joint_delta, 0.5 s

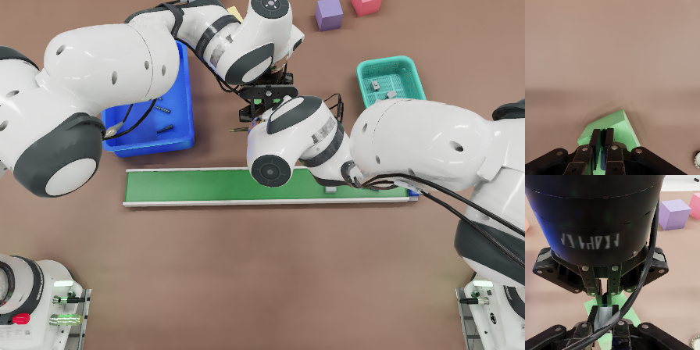R joints 85 34 -29 -113 -70 151 125, 434 3 102, 75 2 -67, 2 -100 -1, 15. L joints -54 42 6 -90 0 133 -51, 480 9 70, 6 3 -100, 3 -100 -3, 8. Camera -86 0 1038, 34 2 -94, 0 -100 -2

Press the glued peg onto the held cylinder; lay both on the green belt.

R487520504520508509490486 L506498494486492524506492
